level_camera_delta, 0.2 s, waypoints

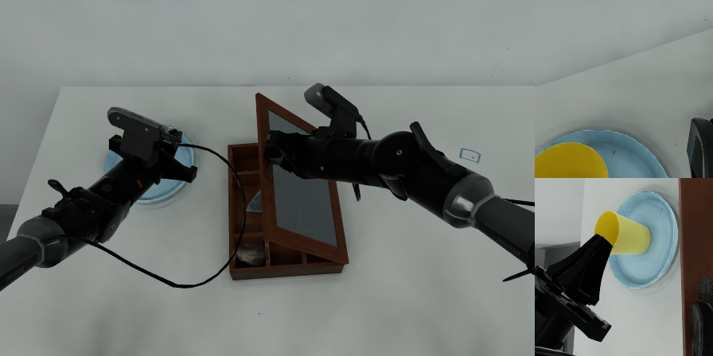R -12 543 348, -68 58 45, 66 75 4, 7. L -183 581 408, 29 45 85, 92 12 -38, 2. Camera 740, -4 87 49, 100 4 0

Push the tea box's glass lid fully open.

R500488501501501506493 L542498486510525495499
